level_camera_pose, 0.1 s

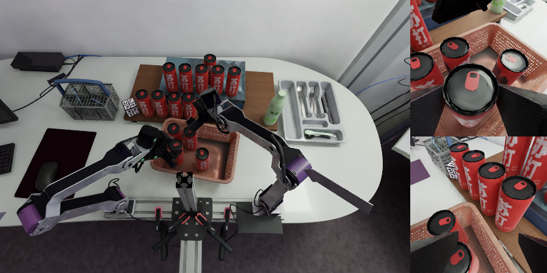R -41 745 496, -51 72 48, 69 0 73, 74. L -115 767 364, 54 70 47, 66 -1 -75, 55. Camera 940, 0 88 47, 100 0 0
R490686374449572548569500573074 L471692341554570547566499425055

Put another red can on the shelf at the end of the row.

R490689368451571551572500570074 L461677347551566556574499433013
